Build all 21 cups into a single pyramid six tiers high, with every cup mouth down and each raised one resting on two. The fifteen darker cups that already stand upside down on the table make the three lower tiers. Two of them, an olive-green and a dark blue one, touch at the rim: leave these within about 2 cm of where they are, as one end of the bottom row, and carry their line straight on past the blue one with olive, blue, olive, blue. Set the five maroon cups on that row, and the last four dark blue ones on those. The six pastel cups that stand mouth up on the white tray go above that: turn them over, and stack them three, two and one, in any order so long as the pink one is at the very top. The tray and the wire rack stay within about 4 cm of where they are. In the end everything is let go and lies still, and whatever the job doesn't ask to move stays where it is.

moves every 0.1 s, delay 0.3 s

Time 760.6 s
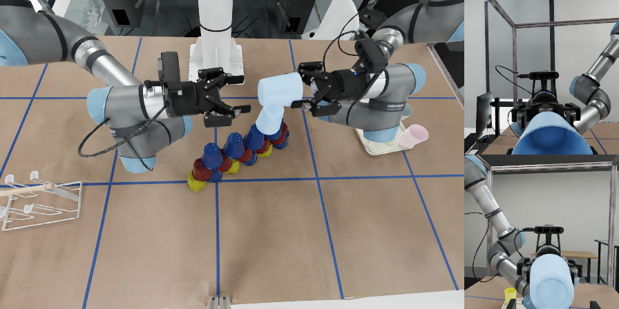C566 R516596332599500516516500401082 L534596335401500485485500599077

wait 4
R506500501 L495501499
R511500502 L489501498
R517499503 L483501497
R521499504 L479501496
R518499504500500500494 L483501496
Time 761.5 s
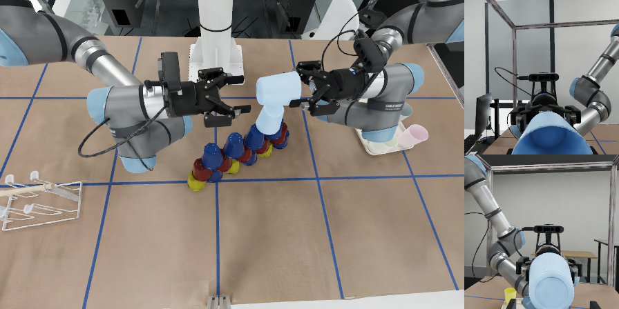C566 R516596332599500515515500401082 L533596335401500485485500599077

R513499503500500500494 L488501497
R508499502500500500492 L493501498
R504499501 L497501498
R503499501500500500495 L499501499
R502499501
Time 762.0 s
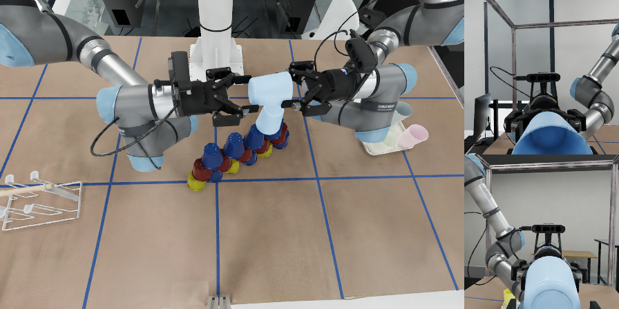C566 R521596333599500515515500401079 L528595335401500485485500599077

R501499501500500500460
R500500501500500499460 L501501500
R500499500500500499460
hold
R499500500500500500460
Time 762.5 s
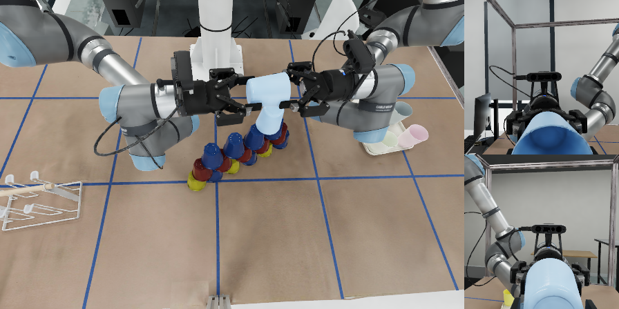C566 R522596333599501515515501401074 L528596334401500485485500599077

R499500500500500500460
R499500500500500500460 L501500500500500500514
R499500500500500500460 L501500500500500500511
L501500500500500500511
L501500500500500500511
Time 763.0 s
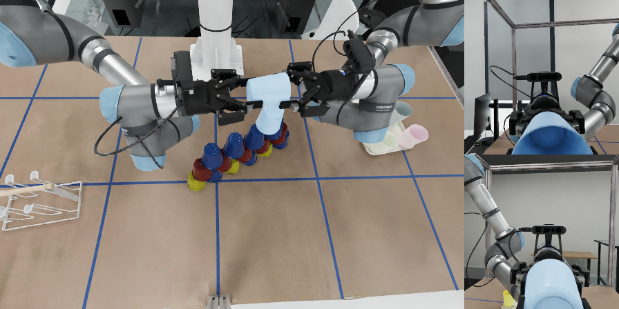C566 R522596333599500515515500401063 L528596334401500485485500599077

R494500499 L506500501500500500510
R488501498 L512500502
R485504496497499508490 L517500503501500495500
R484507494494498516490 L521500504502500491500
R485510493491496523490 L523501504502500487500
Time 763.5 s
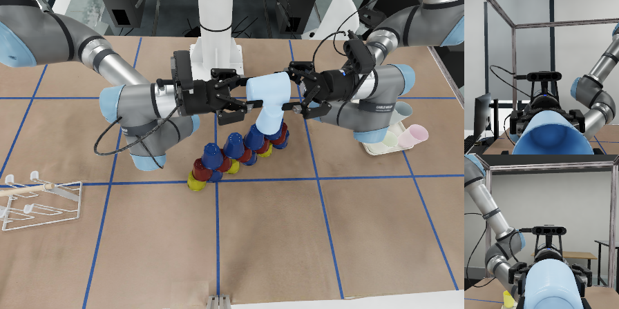C566 R521595333599500515515500401063 L528596334401500485485500599087

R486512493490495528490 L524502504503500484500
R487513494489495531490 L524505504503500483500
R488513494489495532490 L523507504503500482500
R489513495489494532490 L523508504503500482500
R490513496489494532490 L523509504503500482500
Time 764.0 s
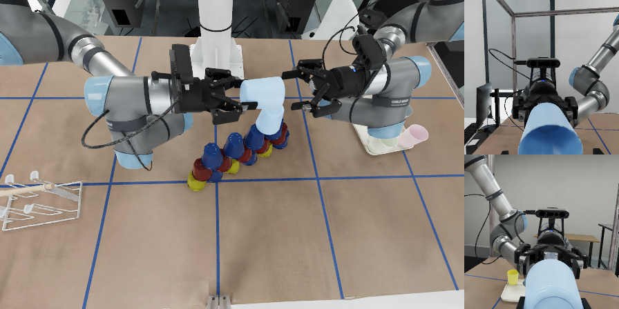C566 R518597332597517518518497402063 L534597335402510485485500599087

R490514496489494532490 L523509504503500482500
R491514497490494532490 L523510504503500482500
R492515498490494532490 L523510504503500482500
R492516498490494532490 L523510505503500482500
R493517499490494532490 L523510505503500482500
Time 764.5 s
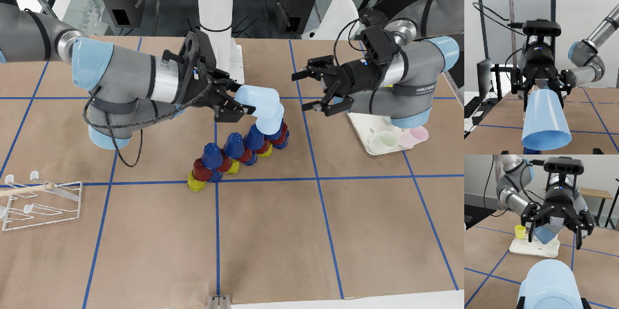C566 R516601331584550519526493404063 L541600336405529486485500599087

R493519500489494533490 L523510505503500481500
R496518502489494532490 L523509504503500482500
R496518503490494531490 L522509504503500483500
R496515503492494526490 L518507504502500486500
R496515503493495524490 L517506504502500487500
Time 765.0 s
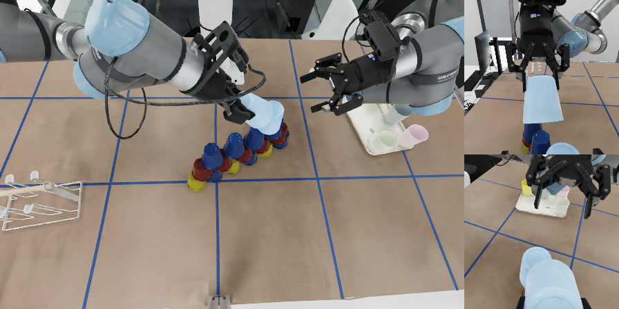C566 R515606330562576516533493406063 L548603337413547486485500599087

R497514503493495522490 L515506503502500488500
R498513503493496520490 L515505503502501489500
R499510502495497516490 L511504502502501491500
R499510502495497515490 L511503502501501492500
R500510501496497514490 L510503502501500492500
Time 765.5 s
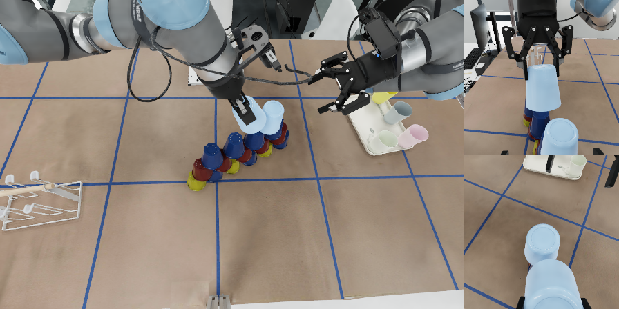C566 R515611330538592511540495408063 L553606338421560488484500599087

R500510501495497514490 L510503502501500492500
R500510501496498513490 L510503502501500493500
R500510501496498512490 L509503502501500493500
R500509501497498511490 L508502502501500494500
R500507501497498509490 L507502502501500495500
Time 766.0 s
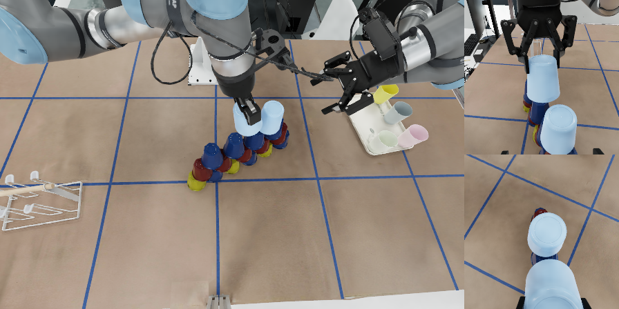C566 R515614330523597507544496410063 L557608339427567489485500599087

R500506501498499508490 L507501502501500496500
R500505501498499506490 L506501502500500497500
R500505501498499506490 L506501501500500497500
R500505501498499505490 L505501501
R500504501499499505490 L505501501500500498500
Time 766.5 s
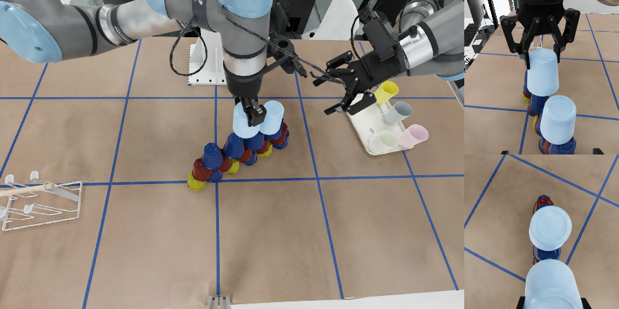C566 R515616331512599504546498411063 L559609339431571490485500599087

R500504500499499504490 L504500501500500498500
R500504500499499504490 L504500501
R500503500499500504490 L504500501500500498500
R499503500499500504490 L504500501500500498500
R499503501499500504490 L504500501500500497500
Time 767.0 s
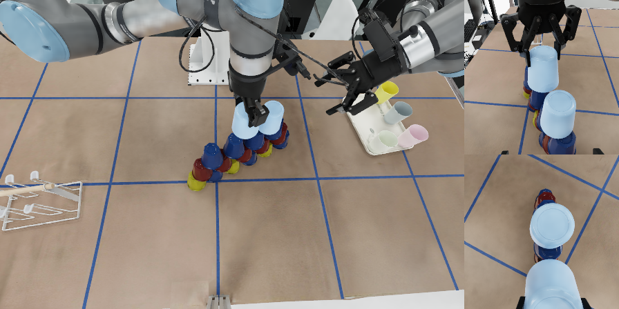C566 R515618331507600502547499412063 L560610339433573490485500599087

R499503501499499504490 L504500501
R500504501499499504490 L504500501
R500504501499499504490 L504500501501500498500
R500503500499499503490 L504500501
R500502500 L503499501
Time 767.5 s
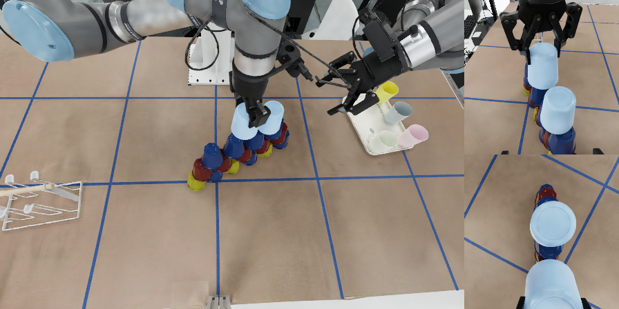C566 R515618331503600501547499412063 L562610339434575490485500599087

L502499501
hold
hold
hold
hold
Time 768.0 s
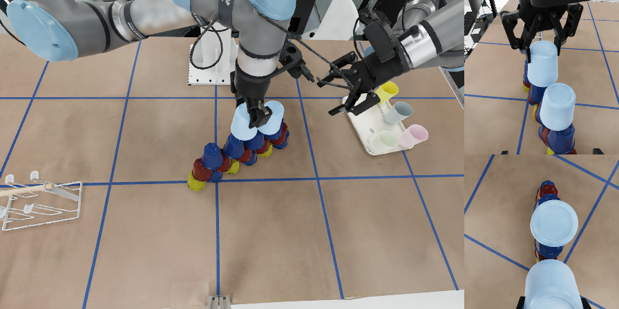C566 R515619331501600500548500412063 L563611340436576490484499599087

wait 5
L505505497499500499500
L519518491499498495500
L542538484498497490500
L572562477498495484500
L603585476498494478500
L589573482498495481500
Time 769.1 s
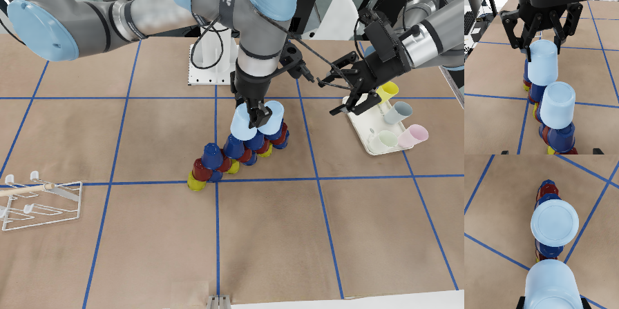C566 R515619331500600500548500412063 L564611339436577490484500599087

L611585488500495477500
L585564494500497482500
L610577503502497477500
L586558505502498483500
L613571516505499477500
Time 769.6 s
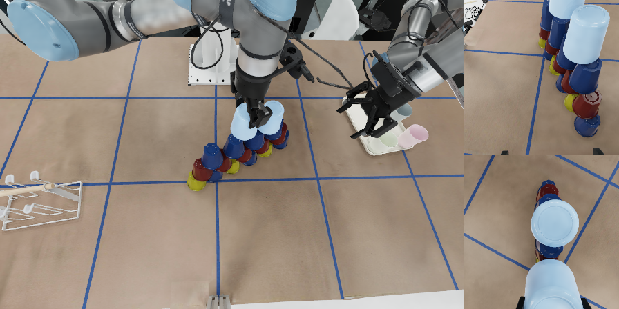C566 R515619331500600500548500412063 L589632333453587485480506598087

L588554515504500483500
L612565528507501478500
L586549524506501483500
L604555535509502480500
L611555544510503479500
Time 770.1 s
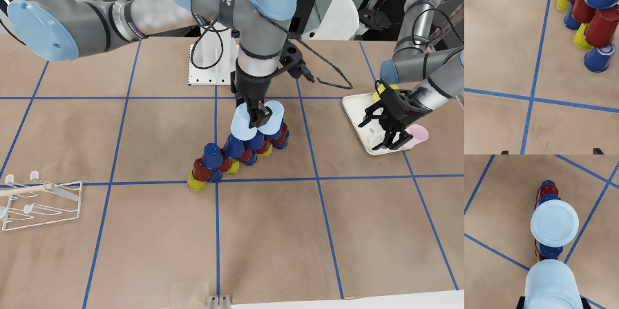C566 R515619331500600500548500412063 L618652334472595486480508598087

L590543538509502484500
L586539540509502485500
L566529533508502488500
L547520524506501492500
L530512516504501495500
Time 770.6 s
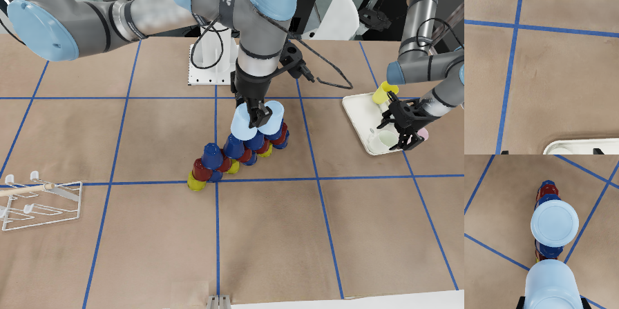C566 R515619331500600500548500412063 L648667344491599494483504599087

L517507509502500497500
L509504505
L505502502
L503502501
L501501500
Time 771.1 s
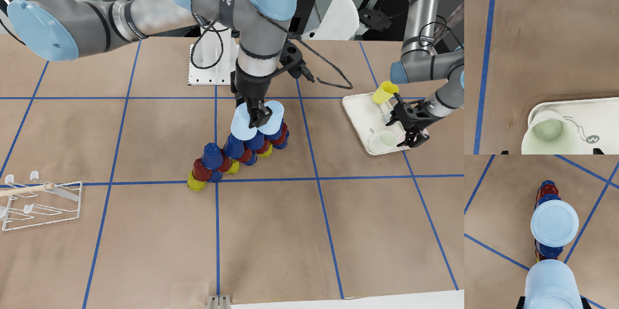C566 R515619331500600500548500412063 L662673350499600500485500599087

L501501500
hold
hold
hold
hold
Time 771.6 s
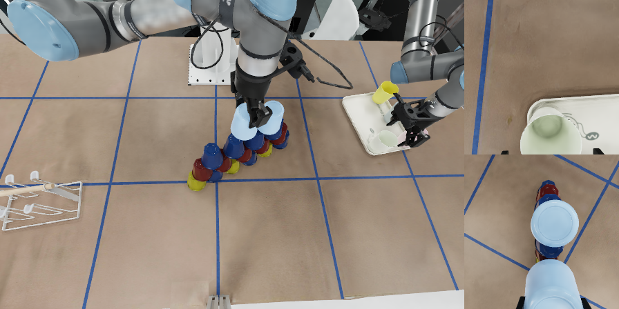C566 R515619331500600500548500412063 L663673351500600500484500599087

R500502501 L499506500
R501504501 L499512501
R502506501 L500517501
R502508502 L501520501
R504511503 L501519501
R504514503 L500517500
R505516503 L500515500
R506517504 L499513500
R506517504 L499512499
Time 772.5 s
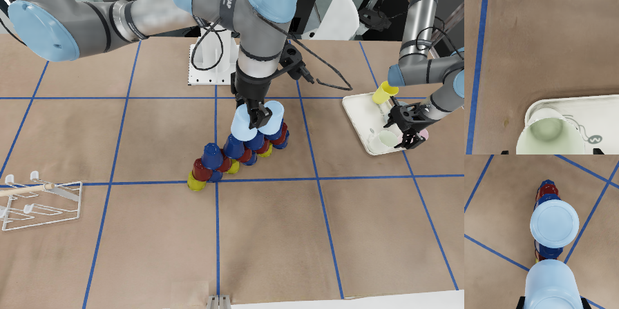C566 R515621331500600500548500412063 L663678351500600500484500599087

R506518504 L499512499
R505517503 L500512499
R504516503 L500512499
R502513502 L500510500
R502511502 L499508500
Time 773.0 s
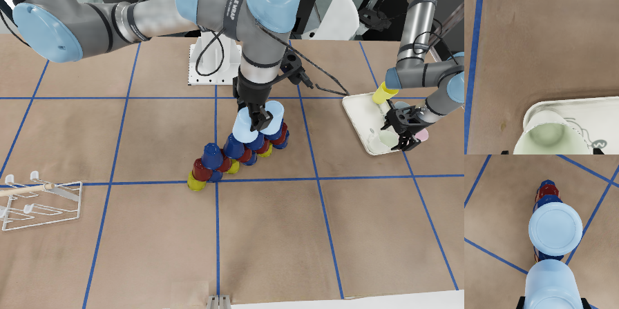C566 R517625332500600500548500412063 L663682351500600500484500599087

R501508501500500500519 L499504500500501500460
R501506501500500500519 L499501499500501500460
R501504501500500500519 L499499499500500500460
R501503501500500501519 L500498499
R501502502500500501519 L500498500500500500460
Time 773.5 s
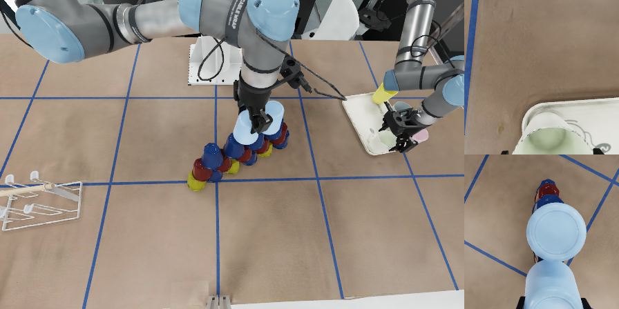C566 R517628332500600500548500412063 L663685351500600500484500599087

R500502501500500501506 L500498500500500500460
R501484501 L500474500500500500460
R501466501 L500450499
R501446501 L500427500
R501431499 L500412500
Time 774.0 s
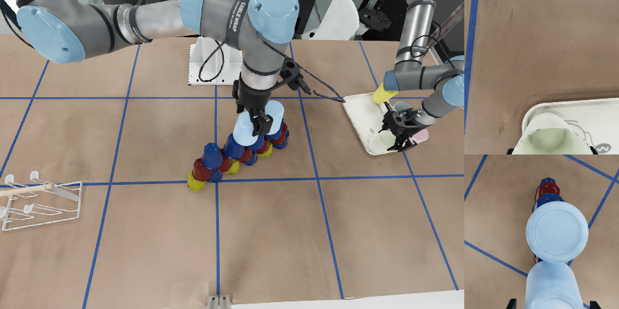C566 R517629332500600500548500412082 L663685351500600500485500599077

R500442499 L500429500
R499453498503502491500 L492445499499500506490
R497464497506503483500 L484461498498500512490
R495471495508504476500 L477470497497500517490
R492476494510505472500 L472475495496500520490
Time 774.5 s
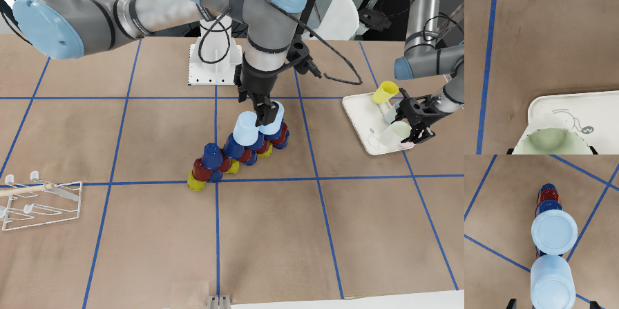C566 R518615332499600500548501412082 L663664351500600500485500599077

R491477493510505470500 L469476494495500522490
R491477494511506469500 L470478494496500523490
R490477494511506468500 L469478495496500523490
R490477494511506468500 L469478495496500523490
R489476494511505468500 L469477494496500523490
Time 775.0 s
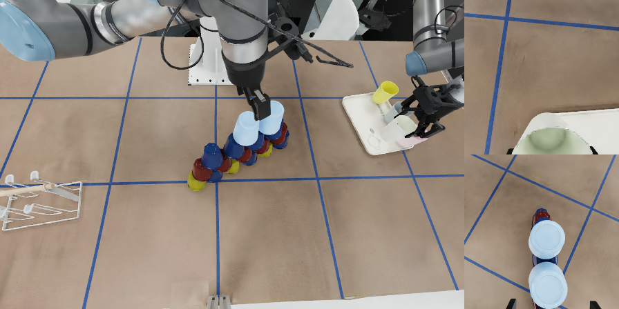C566 R517608331523597507543497410082 L656657350483599498485500599077

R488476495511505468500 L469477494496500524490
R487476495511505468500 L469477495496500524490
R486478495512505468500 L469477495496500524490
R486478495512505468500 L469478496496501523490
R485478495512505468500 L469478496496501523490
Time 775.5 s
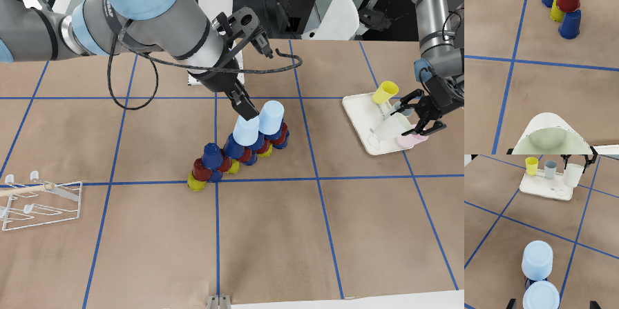C566 R515601329555582514535493407082 L647650348460591494484500599077

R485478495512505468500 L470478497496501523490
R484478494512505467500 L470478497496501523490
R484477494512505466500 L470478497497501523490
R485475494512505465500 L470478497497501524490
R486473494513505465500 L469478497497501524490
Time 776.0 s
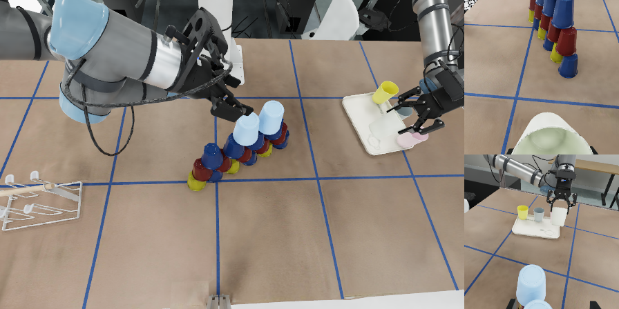C566 R513595328578560518527493404082 L637643346439579490484501599077

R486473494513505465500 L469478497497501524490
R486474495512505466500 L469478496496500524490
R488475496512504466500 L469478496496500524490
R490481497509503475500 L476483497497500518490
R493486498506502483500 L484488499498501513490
